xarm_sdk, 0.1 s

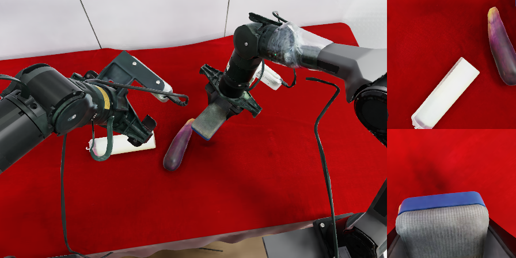R 326 -103 108, -5 20 -98, -77 -63 -9, 49. L 275 102 243, 41 -20 -89, -71 -68 -18, 100. Camera -4 15 715, 42 -6 -90, -15 -99 0
right.set_servo_cartesian([326.0, -103.2, 108.0, -174.5, 10.8, -49.9])
right.set_gripper_position(414)
left.set_servo_cartesian([274.6, 101.8, 242.9, -168.8, -24.7, -51.2])
left.set_gripper_position(850)

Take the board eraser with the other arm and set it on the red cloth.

right.set_servo_cartesian([338.6, -86.4, 128.4, -169.9, 12.2, -51.6])
right.set_gripper_position(256)
left.set_servo_cartesian([287.0, 63.5, 220.6, -167.0, -22.7, -56.0])
